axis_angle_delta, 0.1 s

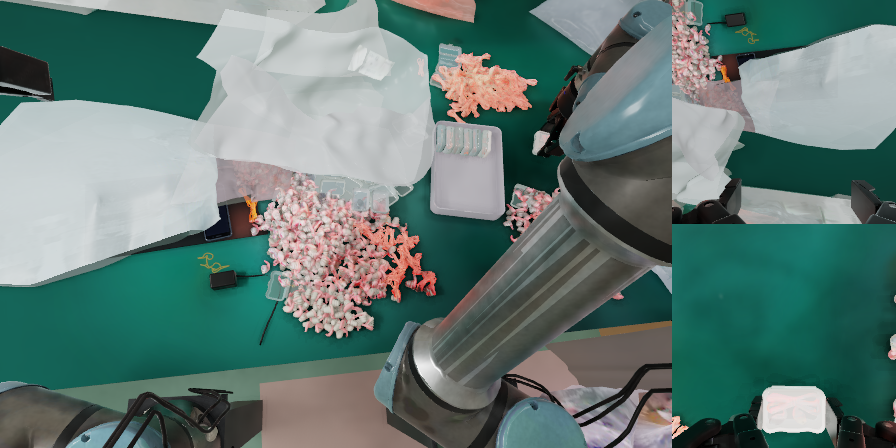R 544 -485 38, 0 -1 -100, -96 30 0, 54. L 373 313 432, 48 1 -88, -1 100 1, 88. Camera 90 11 771, 36 -5 -93, -5 -100 4

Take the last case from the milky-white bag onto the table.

right position: 0.0 -0.1 -1.4; rotation: 0.32 0.80 0.50 0.2; gripper: 1.3
